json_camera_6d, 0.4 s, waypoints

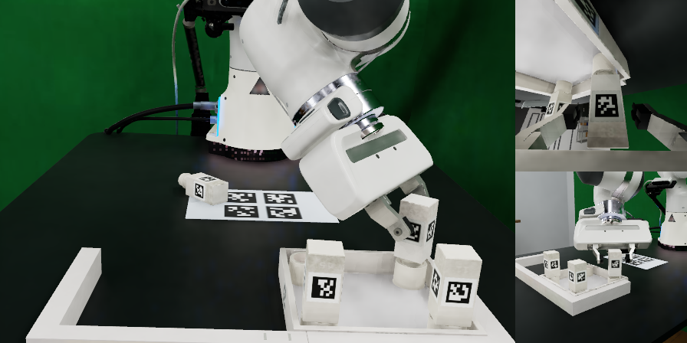R 160 48 605, 55 82 -18, 57 -21 79, 56. Camera 289, 5 -96 -28
{"arm": {"position": [0.160, 0.048, 0.605], "rotation": [-0.612, 0.537, 0.580, 0.572, -0.206, 0.794], "gripper": 0.056}}

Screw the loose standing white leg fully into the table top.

{"arm": {"position": [0.163, 0.047, 0.603], "rotation": [-0.732, 0.307, 0.609, 0.573, -0.206, 0.793], "gripper": 0.059}}
